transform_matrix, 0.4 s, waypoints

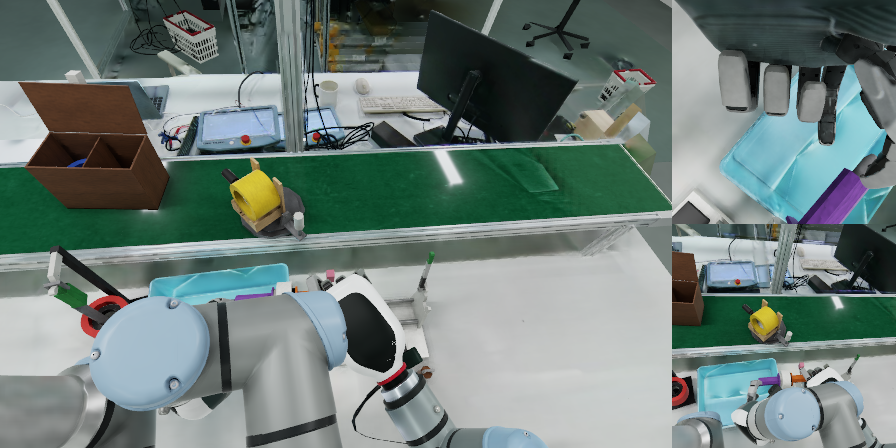R 390 18 219, 52 50 -69, 76 9 64, 23, tips 28 93 188, 29 132 192, 32 113 125, 3 132 142, -23 143 118. L 334 184 236, 88 -8 -47, -47 0 -88, 44, tips -21 88 197, -25 146 202, -19 114 125, -3 124 104, 16 127 84. Camera 154 25 818, 56 -4 -83, 1 -100 6
right matrix: -0.385 0.760 0.525 0.390 0.861 0.091 0.500 0.018 0.332 0.644 -0.689 0.219; gripper: 0.023; thumb: 0.028 0.093 0.188; index: 0.029 0.132 0.192; middle: 0.032 0.113 0.125; ring: 0.003 0.132 0.142; little: -0.023 0.143 0.118
left matrix: -0.073 -0.467 0.881 0.334 -0.996 -0.003 -0.084 0.184 0.042 -0.884 -0.466 0.236; gripper: 0.044; thumb: -0.021 0.088 0.197; index: -0.025 0.146 0.202; middle: -0.019 0.114 0.125; ring: -0.003 0.124 0.104; little: 0.016 0.127 0.084

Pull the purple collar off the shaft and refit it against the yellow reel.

right gripper: 0.000
left matrix: -0.064 -0.467 0.882 0.335 -0.993 -0.054 -0.100 0.171 0.095 -0.883 -0.460 0.241; gripper: 0.048
